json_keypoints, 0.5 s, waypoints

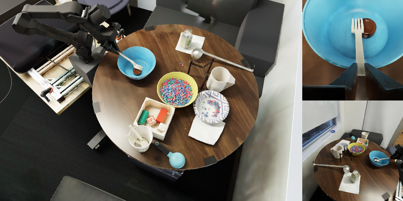R 150 82 90, 59 24 -77, 34 -94 -3, 6. Camera 702 -289 872, -31 33 -89, 74 68 0
{"arm": {"points": [79.7, 53.4, 182.7, 145.5, 94.2, 90.2, 154.3, 70.1, 89.4]}}

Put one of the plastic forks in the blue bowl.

{"arm": {"points": [79.6, 53.3, 183.5, 142.7, 102.0, 91.2, 157.2, 61.6, 89.8]}}
